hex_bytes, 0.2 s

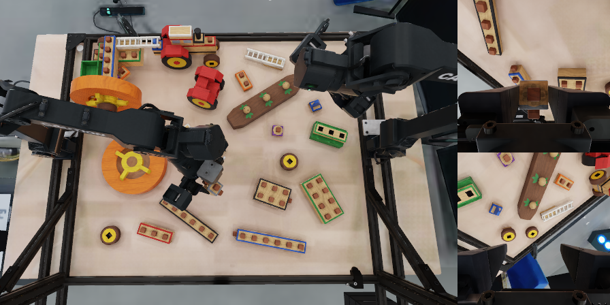R 200 553 278, -6 89 45, -77 -33 54, 70. L -47 662 52, 38 83 -42, 52 18 84, 31. Camera 805, 0 98 20, 100 0 0

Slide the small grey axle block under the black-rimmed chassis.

80080080080080080019E8757E99A89A275EA02FFF
